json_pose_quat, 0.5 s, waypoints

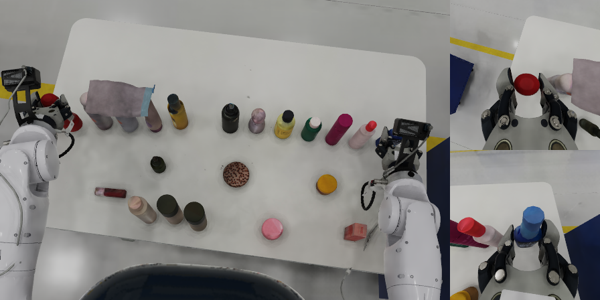R 581 -398 97, 91 -10 -41, -11 -99 0, 47. L 589 405 156, 78 16 -60, 21 -98 0, 45. Camera 207 -14 1067, 30 2 -95, 6 -100 0
{"right": {"position": [0.581, -0.398, 0.097], "rotation": [0.029, 0.839, -0.046, 0.541], "gripper": 0.047}, "left": {"position": [0.589, 0.405, 0.156], "rotation": [0.046, -0.890, -0.093, -0.444], "gripper": 0.045}}

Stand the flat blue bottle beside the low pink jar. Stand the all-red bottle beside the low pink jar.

{"right": {"position": [0.581, -0.399, 0.108], "rotation": [0.028, 0.837, -0.044, 0.545], "gripper": 0.002}, "left": {"position": [0.590, 0.406, 0.171], "rotation": [0.052, -0.887, -0.094, -0.450], "gripper": 0.000}}
